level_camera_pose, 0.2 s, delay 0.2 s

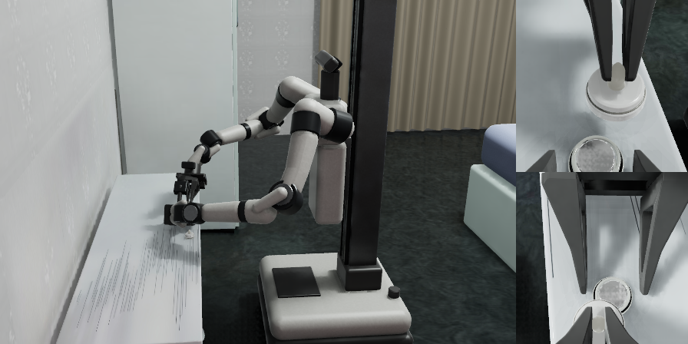R -235 773 1830, -4 66 -75, -100 -1 5, 6. L -247 812 1790, 6 45 89, 100 0 -6, 39. Base. Camera 826, 0 34 94, 100 0 0
R441693708496566425400499505006 L438703698506545589600500494039 B500500500

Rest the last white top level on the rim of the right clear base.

R441694706496565424400500505003 L438704698506545589600500494038
